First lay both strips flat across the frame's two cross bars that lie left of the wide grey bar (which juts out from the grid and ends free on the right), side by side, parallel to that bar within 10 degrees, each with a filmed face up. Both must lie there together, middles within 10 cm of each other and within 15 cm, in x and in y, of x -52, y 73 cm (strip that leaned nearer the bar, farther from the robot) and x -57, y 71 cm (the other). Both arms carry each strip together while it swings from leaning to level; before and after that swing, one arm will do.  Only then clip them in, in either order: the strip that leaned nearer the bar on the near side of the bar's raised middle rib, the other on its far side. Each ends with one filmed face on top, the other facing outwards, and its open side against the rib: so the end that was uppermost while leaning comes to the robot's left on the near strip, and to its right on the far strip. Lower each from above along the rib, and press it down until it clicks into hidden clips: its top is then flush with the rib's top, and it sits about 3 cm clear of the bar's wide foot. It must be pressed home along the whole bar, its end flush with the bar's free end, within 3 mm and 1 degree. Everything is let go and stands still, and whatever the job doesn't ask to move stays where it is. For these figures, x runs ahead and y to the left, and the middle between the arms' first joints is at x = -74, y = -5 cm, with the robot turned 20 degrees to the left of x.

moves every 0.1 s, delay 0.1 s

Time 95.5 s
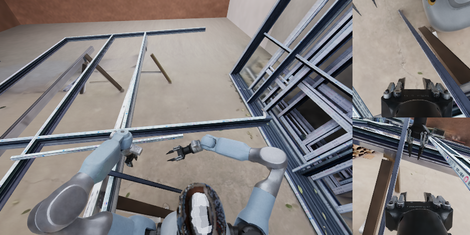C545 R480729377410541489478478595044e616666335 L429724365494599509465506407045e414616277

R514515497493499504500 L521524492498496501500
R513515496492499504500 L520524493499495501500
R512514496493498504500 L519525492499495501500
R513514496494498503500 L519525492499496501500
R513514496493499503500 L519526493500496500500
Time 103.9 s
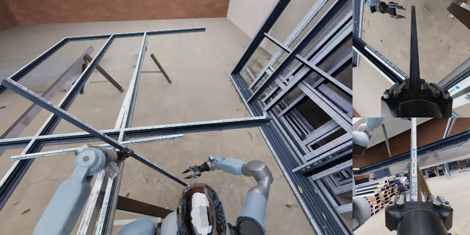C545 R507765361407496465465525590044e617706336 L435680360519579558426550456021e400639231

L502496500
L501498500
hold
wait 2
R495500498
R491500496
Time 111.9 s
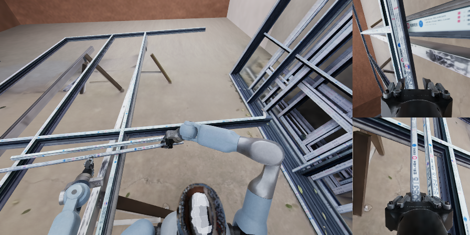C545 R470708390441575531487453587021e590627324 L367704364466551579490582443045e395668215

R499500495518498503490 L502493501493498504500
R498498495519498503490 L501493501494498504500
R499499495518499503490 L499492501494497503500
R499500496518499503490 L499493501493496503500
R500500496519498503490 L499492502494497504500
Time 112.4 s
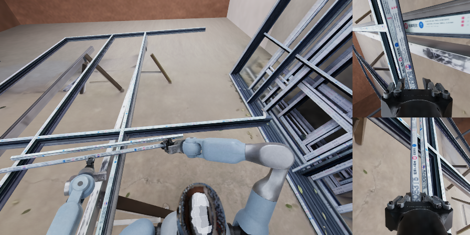C545 R469706390437556554489425565021e594627322 L368702364459559570489573432045e392663222

R500500497519499502490 L500492502494497504500
R500502497518499502490 L499492501494497503500
R500503497518499503490 L499492502494497503500
R501504497518499503490 L498493502494497503500
R501504497518499502490 L500494502494497503500
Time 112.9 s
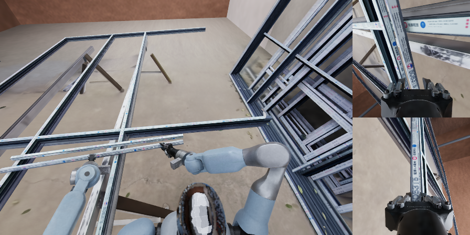C545 R469705390434530569493406534021e591630326 L369700364453565560489563423045e389657231

R500504497518499502490 L499493502494496503500e498483520
R500504498517499502490 L499493502493497503500e499481520
R501505498516500502490 L499494502493497502500
R501504498509500501529e484505509 L499494502494496502500
R501505499501500500529e490496500 L499495502494496502500
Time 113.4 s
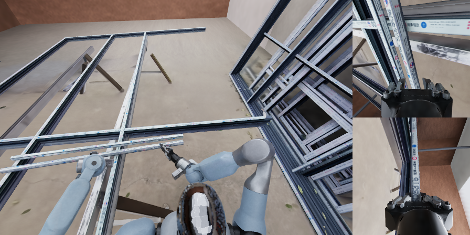C545 R469706389433511574496401510033e587634332 L369698364447570547492552415045e390648241

R501500498498500501525 L499495503493497502500e511470518
R503502496495500502508 L499495503493497502500e517464518
R506500491488501504500 L498494502493496503500
R508496488483501505500 L499496502493496503500
R508490485482501505500 L500496503494496502500e520469520
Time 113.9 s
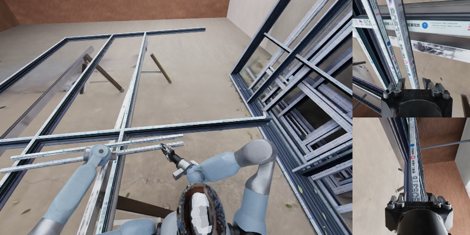C545 R472706386434522572502405530049e592632328 L370697364442574534496540408045e395635251

R509488486482502505500e527486475 L500496503494496502500e524466520
R509485486483501506500e527488474 L498495502493496503500
R510483488483501507500 L500498503493497502500
R512482489483502508500 L501497505493497502500e525474525
R512481489484502508500 L502497505493496502500e530471527
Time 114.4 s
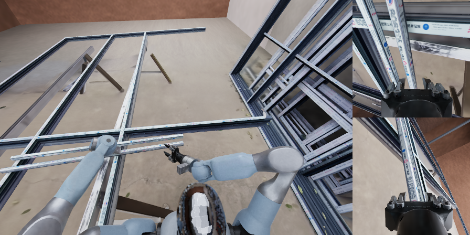C545 R478700380434536566513419557049e606630317 L371697365439576522500528404045e404624261

R513480490484502509500 L500496505493496503500
R514478491484503510500 L501499506493497502500
R516476492485503511500 L503499508493497502500e528482530
R517475493487504511500 L504500508493496502500e534481532
R519476495487505512500 L501498508493496503500
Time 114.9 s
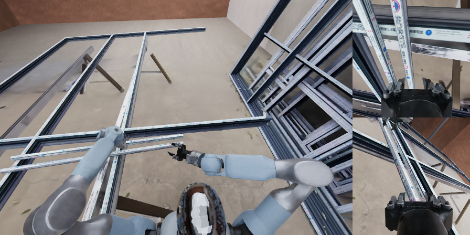C545 R487689375430542558532446578049e624636305 L373698368435576506507514401045e418614277

R520476495488504513500 L502500509493497503500
R520478497490505513500 L505500511494498503500e528492531
R517481497492505511500 L505500510495498502500e531491527
R514484497494503509500 L501498507496498502500
R508491498497501504500 L499498505
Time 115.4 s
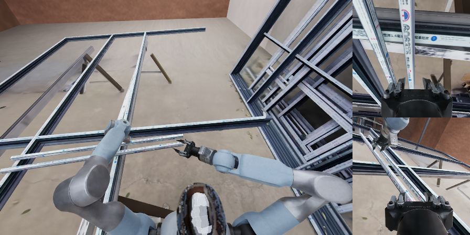C545 R496680374426536557547466582049e635644297 L375699371433574496510504401045e429610289

R506494498497502503500 L501498505499499501500e516497510
R507493499497502505500 L502498505e520496512
R508493500498502505500 L500498504498499502500
R506495498498502504500 L499498503
R505495498498501503500 L500499504
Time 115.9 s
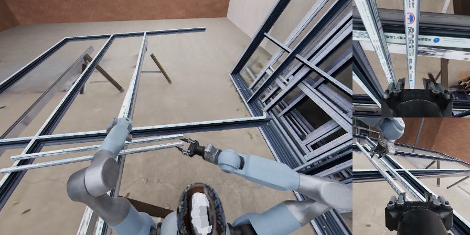C545 R499677373426534558552474581049e639648294 L376699372432573493512501401045e435610295

R504493499498501503500 L501498504499500501500
R505494500498501504500 L502498504e511499509
R506494500499501503500 L502498505499500501500e512499508
R503497499e501499494 L499497503
Re499496497 L499499502
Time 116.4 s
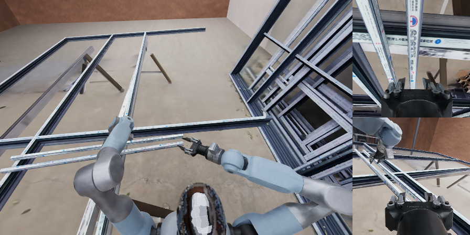C545 R502674373425532558554478581049e641650291 L377699373432572491512500401045e438610297

L500498501
R498501499 L500498501
R498501499 L500498501
hold
hold
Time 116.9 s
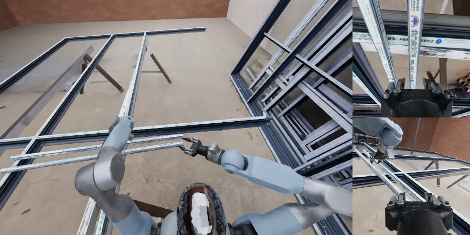C545 R501674373425532558554478581049e641649291 L377699374431572491512500401045e438610298

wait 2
L496504500
L493508499
L488515498500499500500
L485519497
L485519496
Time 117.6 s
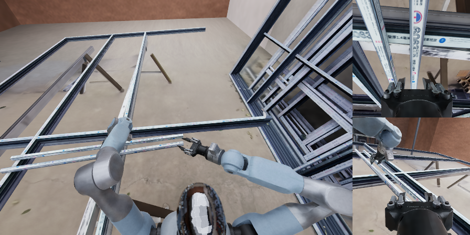C545 R501674373425532558554478581049e641649291 L372704374431572491513501401045e436611299

L486517496
L492510497500499500460
L497505498500499500460
L500502500500500500466
L500502500500500500480
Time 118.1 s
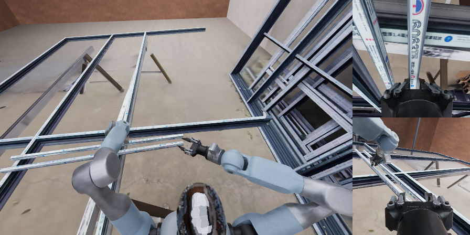C545 R501674373425532558554478581049e641649290 L369707373431572491514501401021e434612300

L500502500500500500480
L500502500500500500480
R506499504499503501500 L500489500
R512498508498505503500 L499476500
R521496514498508504500 L500465507499507500490
R528495519497511505500 L502462514498514501490
R528495519497511506500 L506471520497517501490
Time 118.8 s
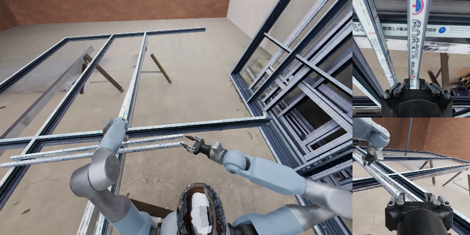C545 R509672378430529565564485575049e643652288 L370698374431572495504496400021e434611297

R527497518497510505500 L508479525496518501490
R526496517497509505500 L510483527494518501490
R527495518498509506500 L511482529494518502490
R529495518498510507500 L513483531495518503490
R529496518497510507500 L515485530495518503490
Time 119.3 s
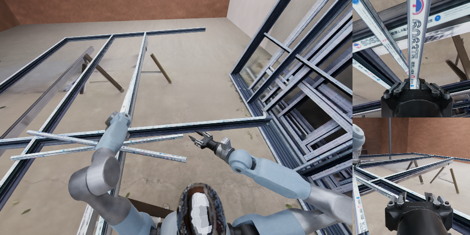C545 R523670387440525576577496563049e647658284 L375690388431572510471485406021e436610295

R531497517497509507500 L518485530495518503490
R533496518498510507500 L520485530495518503490
R535498517498511507500 L522486530495518504490
R534500514497511507500 L522487529496518504490e492503500
R535502512497511507500 L524488528497518504490e488504499
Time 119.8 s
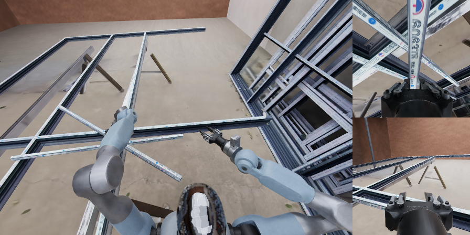C545 R540669395452522585587509548049e650666279 L386685403432569526443473423021e437610296

R535502510497510506500 L526490527497517503490
R536505508496510506500 L528491525497517503490
R536506507496511505500 L528491524498517503490
R536508506496511504500 L529491522499517504490e492502498
R535508504496511504500 L530492521499516503490e490503498
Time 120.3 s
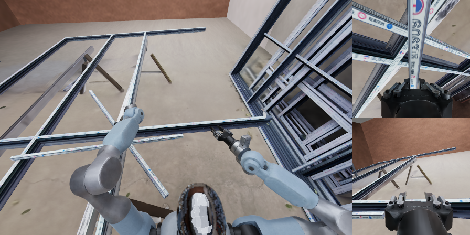C545 R559672399467524591594521529049e652673274 L399682415439567543424465446021e434611296

R535510502495511505500 L532494520499516502490
R534510501495511504500 L532493520500516503490
R520506501498506502500 L519496511500509502490
R519506500498506502500 L519497510500509501490
R529510499495509504500 L526495514500513502490
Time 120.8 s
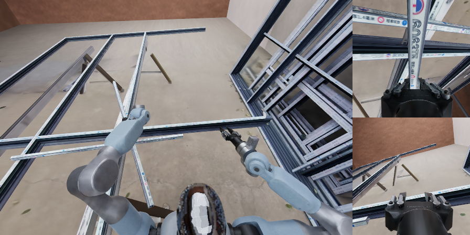C545 R573677399480529594595528511049e653679270 L413680423449566555414462465021e432612296

R520506499497506503500 L520497509500509501490
R521506499498506502500 L520497509500508501490
R530511498496509502500 L527497513500512501490
R534513497494511503500 L535496515501515501490
R534512496495511503500 L533497514501515501490
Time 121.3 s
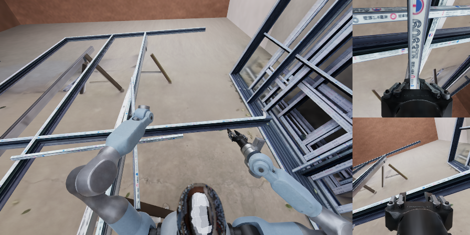C545 R587682398493536593594533494049e654684267 L427680430461565565409461485021e430612297

R521505498498506502500 L520498508500508501490e508496499
R520507497497506503500 L521499507500508500490e512495499
R529512495496509503500 L527495510502511501490
R520506497498506502500 L517493507502507501490
R519507495498506503500 L521496507501508500490
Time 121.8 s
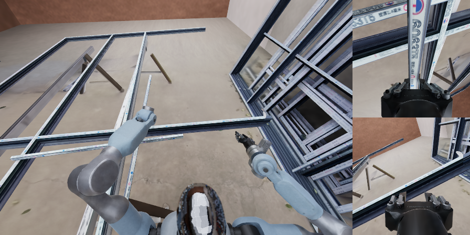C545 R600688396505542591590537479049e654689264 L440680434474565571408460502021e432612297

R529511493497509503500 L528497510501512500490e505498501
R530512492497509503500 L536498510501513499490e508497502
R526511491497507504500 L533497510501512500490
R515506495499504503500 L520497507501507500490
R505500499 L521497507501508499490
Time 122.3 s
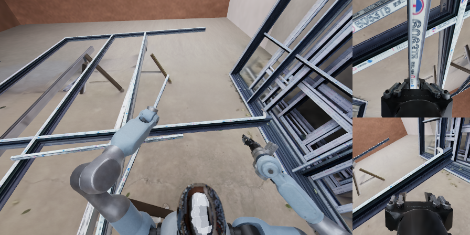C545 R611693392512546588585541467049e653694262 L454682437488566574410461519021e433612299

L529496509502511499490e506499503
L536498509501513498490e509498504
L534498509501513500490
L532498509501512499490
L536499508501512498490
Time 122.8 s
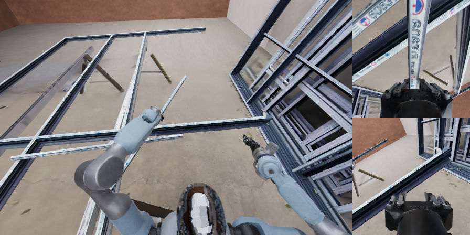C545 R611692392513545588585540467049e653694261 L471684440507566575416464540021e434613302

L536499508501513498490
L536499508501513498490
L520497506501507499490
L520498505501507499490
L530499506500511499490
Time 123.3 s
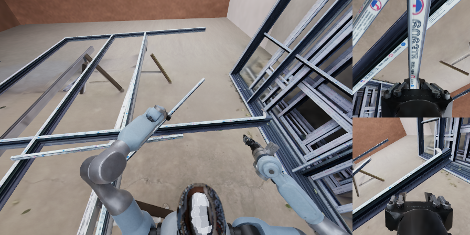C545 R611692392513545588585540467049e653694261 L488686442524566571425466557021e435616309

L537502506500513498490
L536501507500513498490
L521498505500508499490
L521498505501508499490
L530499506501512498490
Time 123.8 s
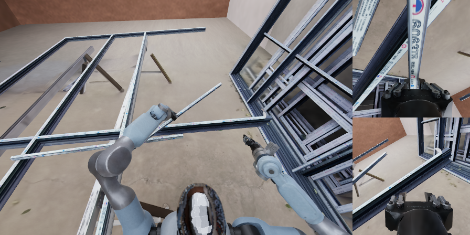C545 R611692392513545588585540467049e653694261 L501688444538567564436469570021e437619315

L523500504500508499490
L521500505500508499490
L529500505500512499490e501515520
L522500504500508499490e497513516
L522500504500509498490
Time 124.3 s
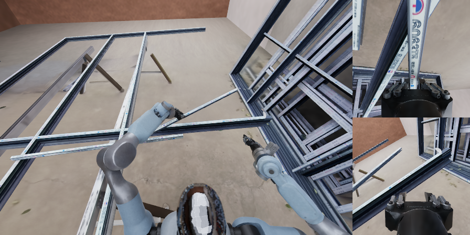C545 R611692392513545588585540467049e653694261 L516692444551567553451472583021e440625324

L528500505500513498490
L534505506500516498490
L530504506501515499490
L519501508501510499490
L517499507501509499490e506518517
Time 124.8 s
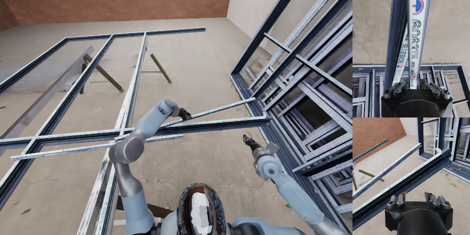C545 R611692392513545588585540467049e653694261 L528696444563567539471474592021e444633333

L516500506502510500490e505520517
L516499505502509499490
L513498504501507499490
L508497504501504499490
L506497505502503499490
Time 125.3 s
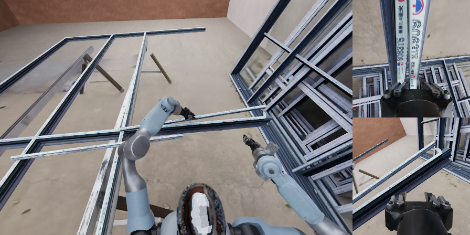C545 R611692392513545588585540467049e653694261 L534698445568567530484474595021e448641340

L507497503502505500490
L508498503501505500490e503515510
L508498504501505499490e502516510
L508496504501504498490
L504496504
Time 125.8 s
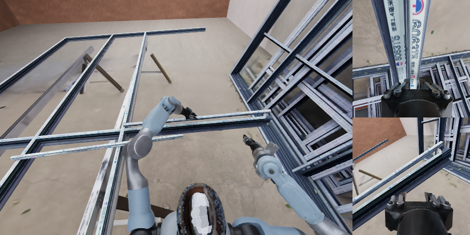C545 R611692392513545588585540467049e653694261 L537699446570567524493473596021e450645343

L503495502
L501495502
L501495502
L501495501
L502495501
L501496501
L501496501
L500497500
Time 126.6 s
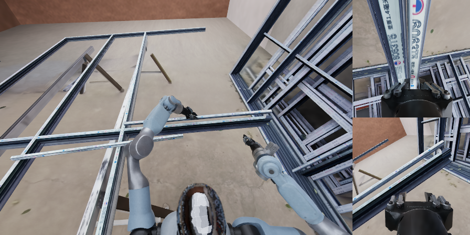C545 R611692392513545588585540467049e653694261 L538699446571567524493472596021e451646344

L500498500
hold
hold
hold
L501504499
L501506499
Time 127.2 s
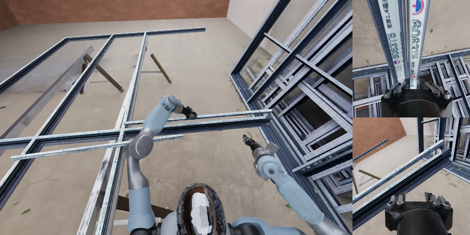C545 R611692392513545588585540467049e653694261 L538698446571566525493471596021e451646344

L500510498499500500490
L500513498
L500515499
L500515499e493510504
L498512500e492510504
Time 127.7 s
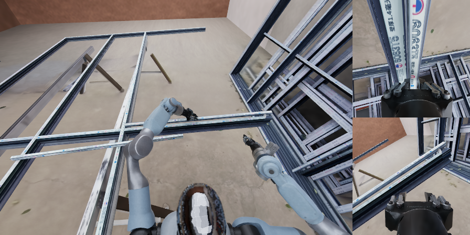C545 R611692392513545588585540467049e653694261 L539704446570567525494471596021e450647344

L500505499
L500502499
L500501499499500500518
L499499500499500500518
L499495500499500500515
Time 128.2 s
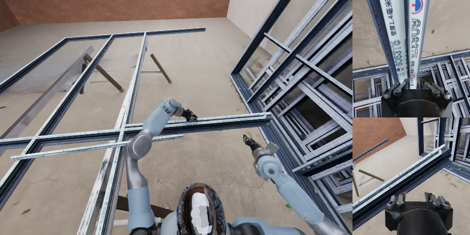C545 R611692392513545588585540467049e653694261 L539704446571566524493472596033e448649345

L500492499499499500505e497502500
L501495499e496502501
hold
L499505499
L499505499
